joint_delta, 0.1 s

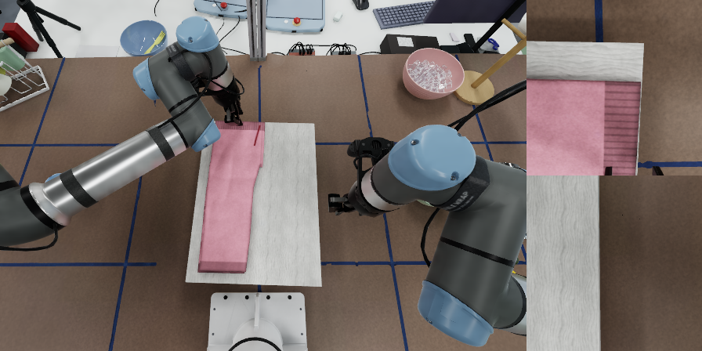R joints 29 -69 131 -111 109 71, 314 -216 220, 0 0 -100, -4 -100 0, 52. L joints -45 -148 -59 -111 -126 -150, 636 59 113, -1 -19 -98, 100 -2 0, 38. Camera 193 -18 797, 34 0 -94, -1 -100 0

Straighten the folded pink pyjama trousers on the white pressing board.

L503499511489502498499
